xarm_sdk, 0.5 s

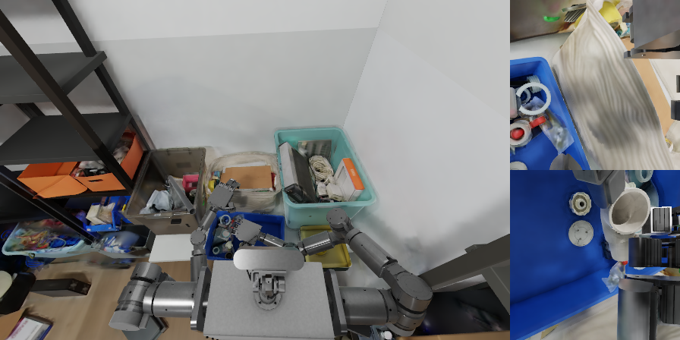R 353 129 149, 22 16 -96, -75 -61 -27, 21, tips -59 -73 131, -66 -109 132, -34 -104 111, -6 -90 64. L 520 191 242, 18 -15 -97, 98 5 18, 118, tips -61 51 145, -88 181 129, -68 210 123, -11 105 33. Camera -111 8 1214, 66 5 -75, 3 -100 -3
right.set_servo_cartesian([353.0, 129.1, 149.0, -164.6, -1.0, -50.9])
right.set_gripper_position(144)
right.move_thumb(-59.1, -72.8, 131.2)
right.move_index(-65.9, -108.8, 131.7)
right.move_middle(-33.7, -104.0, 111.0)
right.move_ring(-5.6, -90.2, 64.2)
left.set_servo_cartesian([520.5, 191.3, 241.5, 169.6, 9.1, 91.4])
left.set_gripper_position(775)
left.move_thumb(-60.7, 51.4, 145.4)
left.move_index(-88.3, 181.4, 128.9)
left.move_middle(-68.0, 209.9, 123.5)
left.move_ring(-11.1, 104.9, 32.5)

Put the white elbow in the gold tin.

right.set_servo_cartesian([325.0, 79.3, 149.7, -162.9, -2.1, -47.0])
right.set_gripper_position(128)
right.move_thumb(-58.9, -72.7, 131.2)
right.move_index(-65.8, -108.5, 131.5)
right.move_middle(-33.7, -104.2, 111.2)
right.move_ring(-5.6, -90.1, 63.9)
left.set_servo_cartesian([520.4, 191.2, 241.7, 169.5, 9.1, 91.5])
left.set_gripper_position(798)
left.move_thumb(-60.6, 51.7, 145.3)
left.move_index(-88.0, 181.0, 129.0)
left.move_middle(-67.5, 209.2, 123.8)
left.move_ring(-11.1, 104.9, 32.3)
